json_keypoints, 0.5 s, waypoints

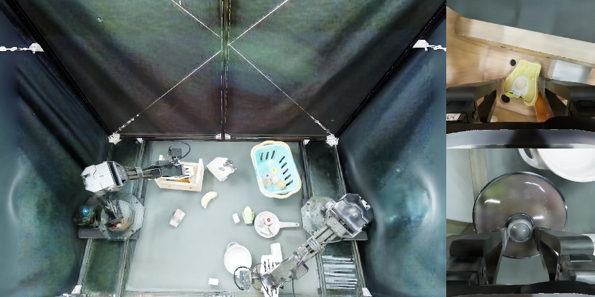R -244 -179 81, -1 1 -100, 100 3 -1, 26. L 209 231 28, 29 18 -94, 15 -98 -14, 46. Camera -230 7 1225, 44 -1 -90, 1 -100 1
{"right": {"points": [-242.2, -180.2, 201.2, -267.0, -180.0, 81.5, -220.6, -178.8, 80.9]}, "left": {"points": [174.1, 208.8, 140.5, 213.7, 198.1, 23.0, 203.9, 263.1, 32.5]}}

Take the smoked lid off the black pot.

{"right": {"points": [-241.8, -183.6, 153.4, -252.0, -184.1, 33.4, -232.0, -183.4, 33.3]}, "left": {"points": [169.1, 206.8, 159.8, 203.4, 219.3, 45.0, 200.0, 241.2, 48.5]}}
